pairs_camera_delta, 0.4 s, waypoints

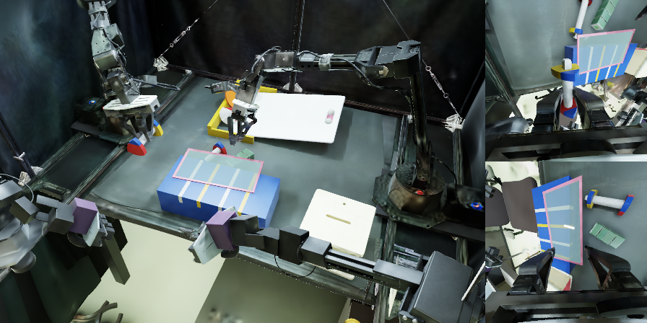R -18 -61 1005, -34 90 27, 26 -18 95, 62. L -258 -61 963, 28 78 56, 90 -2 -43, 16. Camera 800, 0 -73 -68

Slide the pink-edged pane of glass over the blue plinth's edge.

R: position x=+8 y=+1 z=+25 rotation rx=-33.8 ry=-7.5 rz=+7.2 grip=-1 | L: position x=+0 y=+0 z=+0 grip=-16
